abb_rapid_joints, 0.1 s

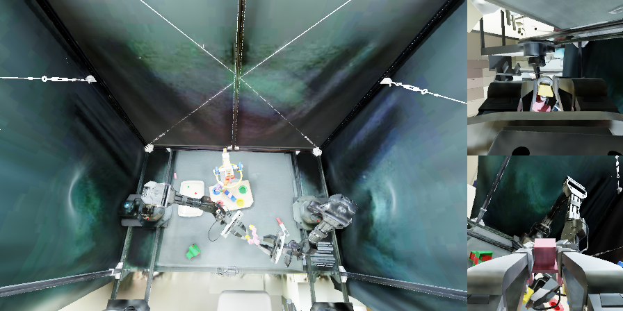R joints 57 5 51 64 -89 -60, -174 -119 236, 15 97 20, 84 -23 49, 19. L joints -3 20 24 58 -39 140, -148 -72 153, -57 -76 -30, 80 -60 1, 16. Camera -218 19 1240, 44 -2 -90, 1 -100 2
T_ROB_R: MoveAbsJ [57.1,5.0,51.5,63.8,-88.6,-59.7], vmax, fine, tool0;
T_ROB_R: g_MoveTo 19.5;
T_ROB_L: MoveAbsJ [-2.6,20.0,23.8,58.3,-39.4,140.4], vmax, fine, tool0;
T_ROB_L: g_MoveTo 16.2;

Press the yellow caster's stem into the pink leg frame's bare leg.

T_ROB_R: MoveAbsJ [56.7,5.2,51.4,64.6,-88.0,-60.3], vmax, fine, tool0;
T_ROB_R: g_MoveTo 0.0;
T_ROB_L: MoveAbsJ [-2.3,20.0,25.0,58.6,-40.0,140.9], vmax, fine, tool0;
T_ROB_L: g_MoveTo 0.0;
